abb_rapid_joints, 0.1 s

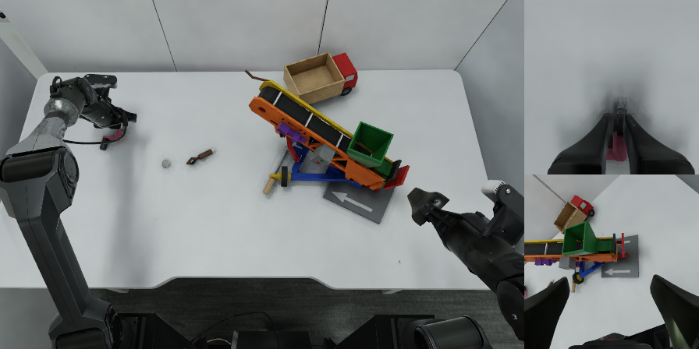R joints 13 36 -36 -4 50 46, 196 -277 258, 70 11 -70, -36 -80 -48, 90. L joints 13 135 -101 -7 46 22, 507 389 20, 26 -3 -97, -10 -100 0, 16. Camera 2 -3 847, 40 2 -92, 1 -100 -2
T_ROB_R: MoveAbsJ [12.7,35.6,-36.5,-4.0,50.4,45.7], vmax, fine, tool0;
T_ROB_R: g_MoveTo 89.8;
T_ROB_L: MoveAbsJ [12.7,134.9,-101.1,-7.5,45.6,21.9], vmax, fine, tool0;
T_ROB_L: g_MoveTo 15.9;

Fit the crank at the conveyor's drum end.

T_ROB_R: g_MoveTo 89.6;
T_ROB_L: MoveAbsJ [12.4,135.4,-101.1,-7.5,45.3,21.9], vmax, fine, tool0;
T_ROB_L: g_MoveTo 12.3;
